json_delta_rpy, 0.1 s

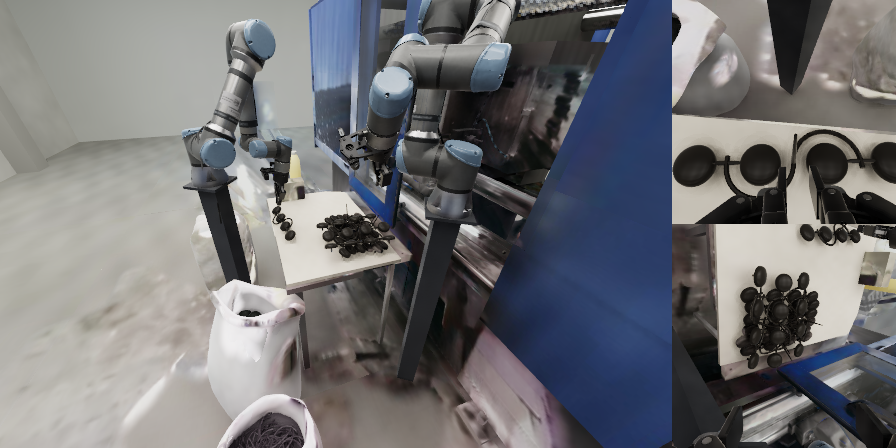R -164 -236 474, 64 14 -76, 60 52 61, 88. L 162 269 144, -13 16 -98, 77 64 0, 22. Camera -892 -316 745, 82 22 -53, 26 -97 0

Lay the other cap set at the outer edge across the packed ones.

{"left": {"position": {"x": -1.3, "y": 2.0, "z": -10.4}}}
